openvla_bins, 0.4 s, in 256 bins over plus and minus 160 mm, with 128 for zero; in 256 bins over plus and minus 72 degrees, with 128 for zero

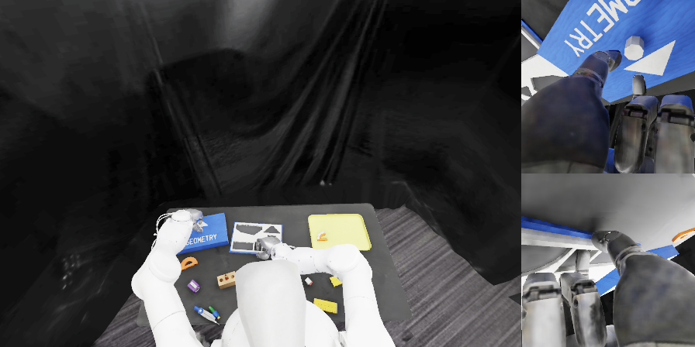R -15 394 1275, -42 57 70, -8 75 -65, 14, tips -41 -85 195, -40 -103 194, -22 -77 99, -3 -78 93, 16 -85 82. L -311 272 1294, 3 66 75, -20 -73 65, 27, tips -48 74 197, -48 108 195, -28 75 100, -8 77 94, 9 86 86. Camera 1231, -3 -66 -75

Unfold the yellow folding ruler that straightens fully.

128 128 128 128 128 128 0 129 126 127 129 130 127 128 128 128 128 128 128 128 128 128 128 128 128 128 128 128 76 128 128 128 128 128 128 128 128 128 128 128 128 128 128 128
